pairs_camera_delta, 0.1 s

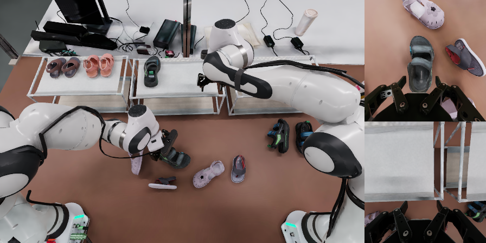R 142 -154 958, 0 46 89, 100 -3 1, 85. L -91 152 1005, 21 55 81, -43 80 -43, 84. Camera 1012, 0 -46 -89

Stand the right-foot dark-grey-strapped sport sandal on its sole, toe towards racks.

R: position x=+0 y=+0 z=+0 grip=-1 | L: position x=+4 y=+1 z=+0 rotation rx=+0.6 ry=+1.0 rz=-0.9 grip=-40
